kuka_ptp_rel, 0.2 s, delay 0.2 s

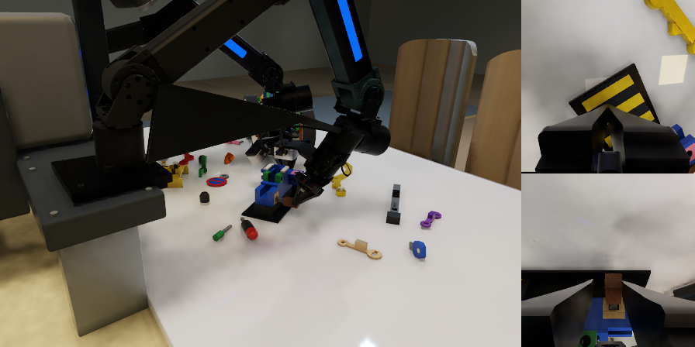R joints -7 145 86 -46 -23 -128, 348 -224 40, -23 45 -87, -89 -46 0, 26. L joints -33 163 129 -42 12 145, 439 -88 28, 3 -28 -96, 0 -96 28, 0. Camera -146 -737 383, 56 74 -37, 79 -61 0

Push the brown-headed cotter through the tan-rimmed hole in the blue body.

R: PTP_REL {A1 -0.62, A2 0.57, A3 1.38, A4 -1.11, A5 0.22, A6 -0.77}
R: GRIP(27.1)
L: PTP_REL {A1 -0.08, A2 -0.32, A3 -0.68, A4 0.60, A5 -0.23, A6 -0.44}
